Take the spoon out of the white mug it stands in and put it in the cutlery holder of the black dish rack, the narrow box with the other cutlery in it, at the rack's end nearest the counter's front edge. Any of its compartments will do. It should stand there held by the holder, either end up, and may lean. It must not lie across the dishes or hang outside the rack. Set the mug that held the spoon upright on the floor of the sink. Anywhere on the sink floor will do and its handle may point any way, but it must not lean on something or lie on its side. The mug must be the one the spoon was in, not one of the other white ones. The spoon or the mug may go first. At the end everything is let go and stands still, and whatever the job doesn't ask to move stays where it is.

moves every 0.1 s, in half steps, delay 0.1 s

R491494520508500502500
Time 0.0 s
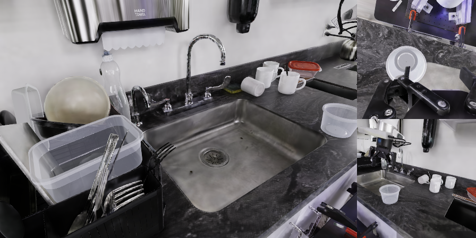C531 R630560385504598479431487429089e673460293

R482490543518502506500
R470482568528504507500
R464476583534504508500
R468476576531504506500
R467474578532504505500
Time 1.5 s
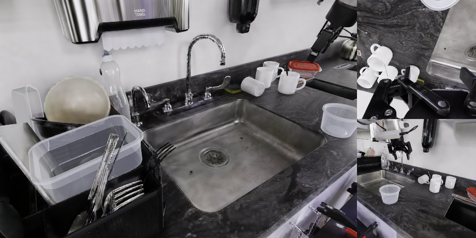C531 R611549423488593534427515433089e669458298

R492488551519506499500
R493488549519506499500
R491488543516504500500
R493490540513504501500
R496490535512504500500
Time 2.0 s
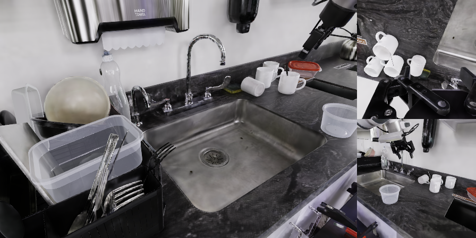C531 R609548430486589543426519436089e666457300

R497490533512504500500
R497490533513504498500
R495490532512504500500
R497492529510504499500
R499494522506502497500
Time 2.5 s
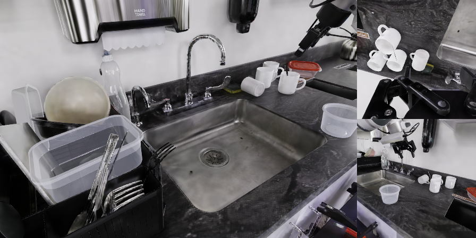C531 R607547433485587547425521437089e665457302

R501494519506502497500
R503494515
R503494515
R504496514
R504496514
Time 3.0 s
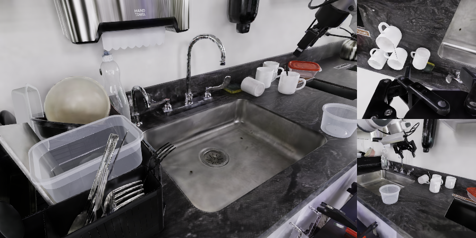C531 R607547434486586549425523438089e664456302

R503496511
R502498508
R501498505
hold
hold
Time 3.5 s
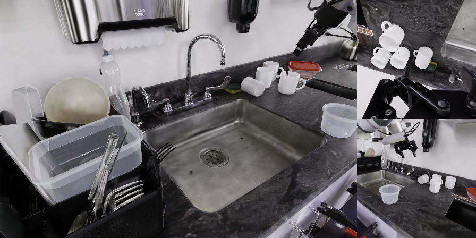C531 R608546436487586550425524439089e662456303

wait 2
R503510518501504494493
R507520536503506488493
R511534562506510478482
R511544578506514473488
R506540573504512477489
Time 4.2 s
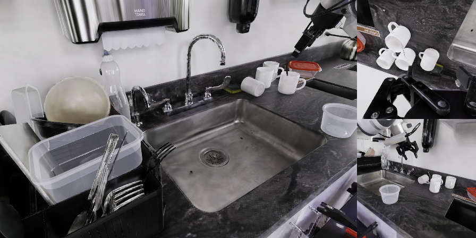C531 R610549441498585553425534443071e657456308

R504542576504512477486
R506538577504512477487
R510534575504512477489
R508524558503510483500
R509518549502510485491
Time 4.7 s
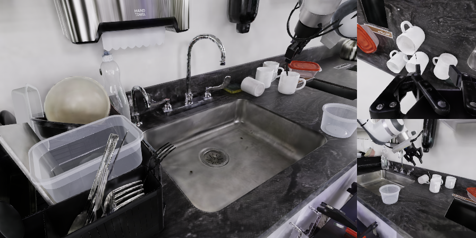C531 R611557454512582556427545449056e650455322

R511514541502510485491
R512510535502510485492
R510508531502508485500
R510506527501506487500
R509506521502506489500
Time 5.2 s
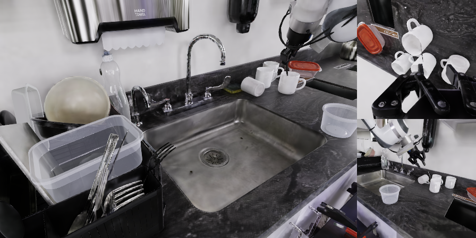C531 R612560460520580557429551452048e647457331

R510504519502506489500
R511504518502506489500
R511504518500506488500
R509502512501506491500
R508500507500504493500
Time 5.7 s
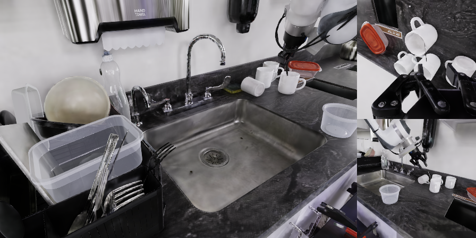C531 R612561463524578557430555454048e646458335

R507498504499504495500
R507496500
R507494500
R508496498
R505496496
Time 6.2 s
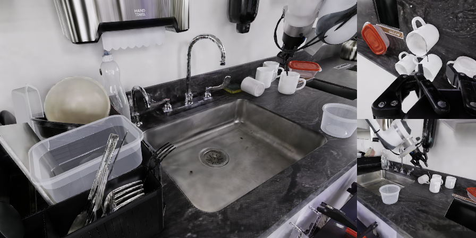C531 R613561464525578557430556455048e646458336

R502498497
hold
hold
hold
hold
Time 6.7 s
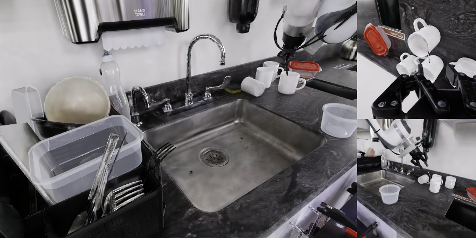C531 R613561464527578557430556456048e646458337

R504516509
R510532522
R517550535500498500495
R522562550502498501495
R520564553503498502491
R516560553502496504495
R511548545501496505494
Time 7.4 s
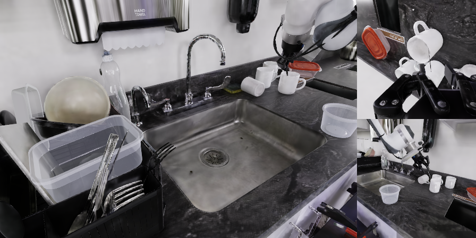C531 R617570469529578556431557455038e645460343

R506536538503496506500
R502520529504496505462
R500510521504496505464
R499506513504496505466
R500504512504496505475
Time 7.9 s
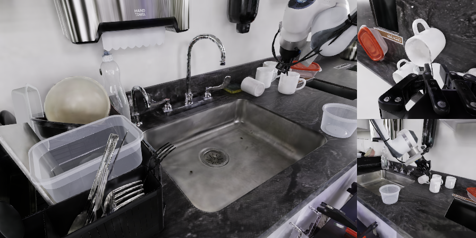C531 R618574472529578556431557455016e645463349

R499504509504496505484
R499504509501496505494
R501506505
R502506504
R502504501
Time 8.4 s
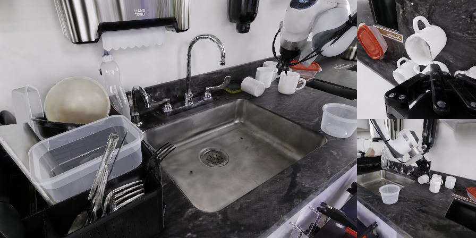C531 R618574474526578557430556455003e645463349

hold
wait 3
R496484495
R492466493
R485432489
R478398483
